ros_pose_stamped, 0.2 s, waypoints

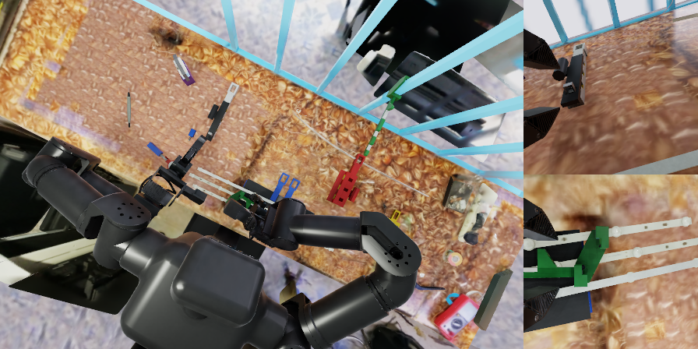R 158 7 35, 6 32 -95, 100 -7 4, 54. L 268 272 64, 80 4 -59, -58 24 -77, 45. Camera 295 32 996, -1 -1 -100, 52 -86 0
right_pose: {position: {x: 0.1578, y: 0.0066, z: 0.0354}, orientation: {x: -0.720, y: -0.675, z: -0.131, w: 0.098}}
right_gripper: {position: 0.0545}
left_pose: {position: {x: 0.2677, y: 0.2725, z: 0.0638}, orientation: {x: -0.557, y: 0.697, z: -0.262, w: 0.367}}
left_gripper: {position: 0.0451}

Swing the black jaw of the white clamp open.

right_pose: {position: {x: 0.1580, y: 0.0067, z: 0.0354}, orientation: {x: -0.720, y: -0.675, z: -0.130, w: 0.098}}
right_gripper: {position: 0.0543}
left_pose: {position: {x: 0.2596, y: 0.2721, z: 0.0546}, orientation: {x: -0.586, y: 0.657, z: -0.288, w: 0.377}}
left_gripper: {position: 0.0457}
